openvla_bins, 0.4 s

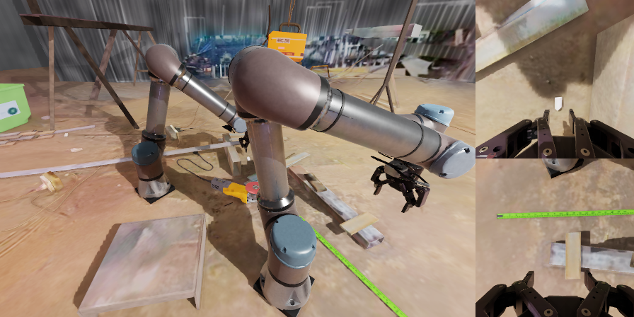R 506 146 691, 0 86 51, -44 -46 77, 87. L 70 -54 1255, -5 69 72, -98 9 -15, 36. Camera 670, 0 -86 -51

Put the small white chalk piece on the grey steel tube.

128 128 128 128 128 128 255 126 152 150 128 128 128 106
